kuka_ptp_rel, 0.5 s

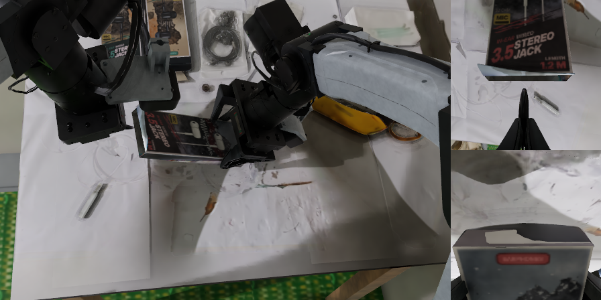R joints 28 113 75 -42 -33 110, 301 -42 56, -13 55 -82, -98 -20 2, 70. L joints -34 97 89 -72 6 44, 275 104 176, 7 -17 -98, -98 -20 -3, 6. Camera 5 -2 713, 39 -6 -92, -3 -100 5

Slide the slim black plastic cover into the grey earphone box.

R: GRIP(65.8)
L: PTP_REL {A1 -1.27, A2 1.65, A3 1.03, A4 -0.59, A5 -1.28, A6 -0.69}
L: GRIP(2.7)
